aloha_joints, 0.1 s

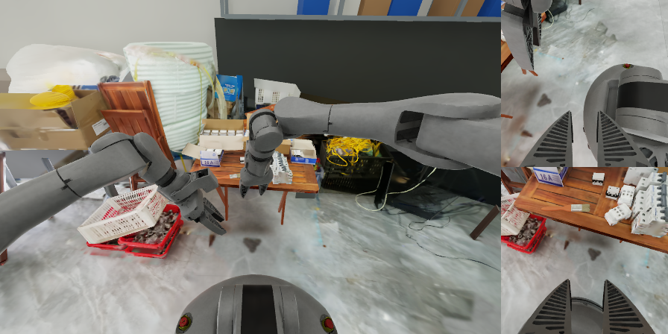R joints 15 -23 -96 -84 143 -33 -63, 455 18 106, 36 8 -93, 22 -97 0, 59. L joints 39 59 36 -121 -14 57 -64, 319 120 89, 12 -48 -87, -97 -24 0, 45. Base. Camera -120 25 613, 83 0 -56, 1 -100 1
[0.683, 1.034, 0.630, -2.115, -0.245, 0.996, -1.118, 0.37, 0.265, -0.400, -1.683, -1.463, 2.493, -0.583, -1.095, 0.49, 0.000, 0.000, 0.000]

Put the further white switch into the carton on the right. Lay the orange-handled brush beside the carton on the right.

[0.683, 1.033, 0.630, -2.115, -0.244, 0.996, -1.117, 0.38, 0.265, -0.400, -1.683, -1.464, 2.493, -0.584, -1.095, 0.50, 0.010, 0.001, 0.000]
